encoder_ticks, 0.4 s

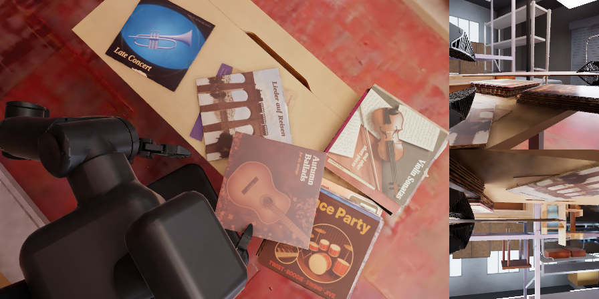R joints 33 -25 33 -83 87 6 -50, 198 -76 134, 83 55 -3, 2 2 100, 4. L joints 46 34 -12 -79 -86 -10 66, 135 228 137, 83 -56 -4, -4 1 -100, 38. Camera 160 29 1232, 7 14 -99, 88 -47 0
2424,1768,2424,1100,3035,2120,1475,4,2570,2430,1913,1145,1073,1934,2794,38

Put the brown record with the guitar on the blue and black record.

2372,1806,2467,1108,3081,2114,1517,0,2512,2417,1881,1126,1051,1930,2749,38
